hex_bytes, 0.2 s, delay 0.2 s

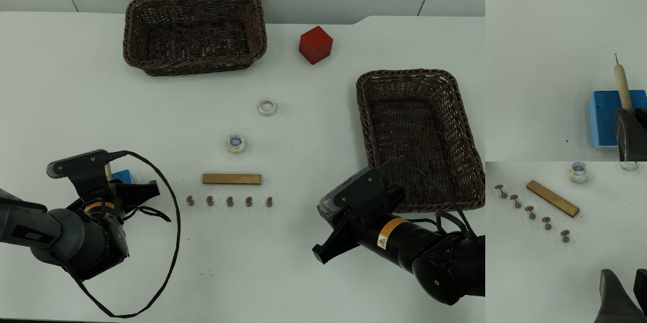R 123 640 236, -44 69 58, 80 0 60, 19. L -244 670 289, -22 71 67, 95 -1 32, 8. Camera 751, -2 90 45, 100 3 0

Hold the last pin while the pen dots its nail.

800800800800800800CB88008008007F7804815FFF
